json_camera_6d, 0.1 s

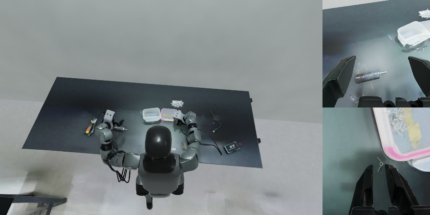R 126 117 1296, -43 34 84, 34 -80 49, 17. L -283 69 1110, 31 -35 88, 93 32 -20, 82. Camera 1197, 2 -49 -87
{"right": {"position": [0.126, 0.117, 1.296], "rotation": [-0.838, -0.497, -0.226, 0.341, -0.800, 0.494], "gripper": 0.017}, "left": {"position": [-0.283, 0.069, 1.110], "rotation": [0.210, -0.883, -0.420, 0.927, 0.317, -0.202], "gripper": 0.082}}

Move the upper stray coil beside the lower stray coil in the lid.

{"right": {"position": [0.119, 0.116, 1.297], "rotation": [-0.842, -0.490, -0.226, 0.337, -0.805, 0.488], "gripper": 0.017}, "left": {"position": [-0.283, 0.069, 1.110], "rotation": [0.211, -0.883, -0.420, 0.927, 0.317, -0.202], "gripper": 0.082}}
